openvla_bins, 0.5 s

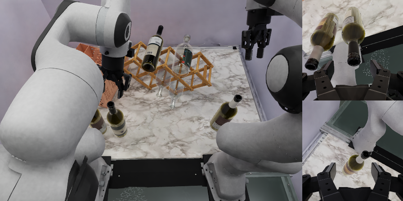R 384 -168 712, 6 94 33, -86 22 -45, 60. L -148 -32 713, -16 81 56, 94 30 -15, 60. Camera 935, 1 -50 -87

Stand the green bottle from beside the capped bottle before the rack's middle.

131 124 125 128 128 128 180 128 128 128 128 128 129 180
